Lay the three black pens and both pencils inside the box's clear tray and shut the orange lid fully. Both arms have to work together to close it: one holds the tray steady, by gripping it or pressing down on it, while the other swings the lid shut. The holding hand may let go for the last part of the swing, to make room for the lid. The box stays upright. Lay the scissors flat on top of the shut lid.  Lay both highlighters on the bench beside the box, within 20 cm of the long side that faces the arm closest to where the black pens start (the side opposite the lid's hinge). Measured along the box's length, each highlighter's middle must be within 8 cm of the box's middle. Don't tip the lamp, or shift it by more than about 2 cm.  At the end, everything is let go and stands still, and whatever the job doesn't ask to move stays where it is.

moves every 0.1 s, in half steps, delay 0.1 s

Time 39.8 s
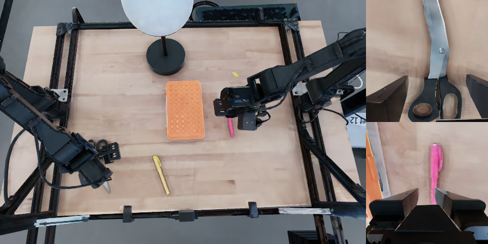C572 R542699309474597498596526506031 L428706276500600497403500474061

R451496375498490506500 L500518500
R439498379498490506500 L500512500503500500460
R424498386498490506500 L500508500503500500460
R407498403499490504500 L500502500500500500460
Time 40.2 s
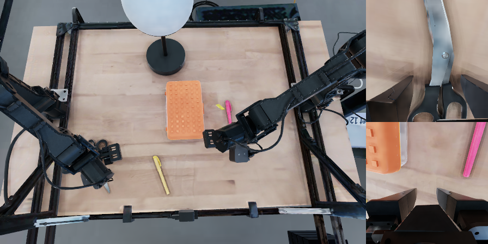C572 R527699282470595495594531513032 L429709276501600498404501474029

R396498415501490506500 L501500498498500499470
R380496438500490507500 L500500500500500500474
R371498454498490506500 L500502500502500501474
R370498465498490506500 L498502499500500500474
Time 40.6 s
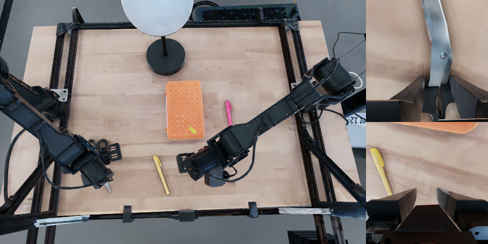C572 R503699270466594492592535520032 L429709276501600498404501474027

R371498468499490504500
R398498475499490504500
R425498482500492503500
R462502491
